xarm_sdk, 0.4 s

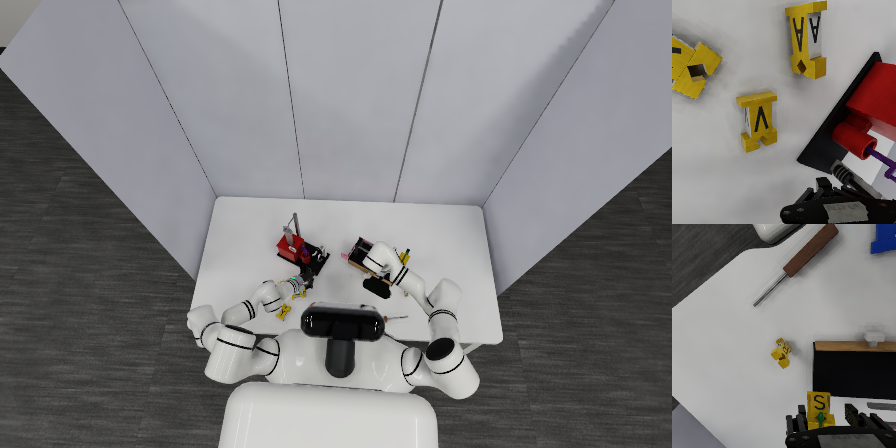R 399 -187 160, 32 -31 -90, 48 87 -13, 50. L 390 126 65, 57 -30 -76, 82 30 49, 0. Camera -151 -2 1458, 48 3 -88, 7 -100 0
right.set_servo_cartesian([399.2, -186.6, 160.5, -171.9, 24.9, 154.8])
right.set_gripper_position(687)
left.set_servo_cartesian([389.5, 126.3, 64.5, 147.0, 24.8, 95.0])
left.set_gripper_position(0)

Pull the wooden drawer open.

right.set_servo_cartesian([392.8, -116.4, 95.9, -177.4, 13.2, 157.6])
right.set_gripper_position(574)
left.set_servo_cartesian([387.2, 131.3, 62.2, 147.4, 24.4, 95.3])
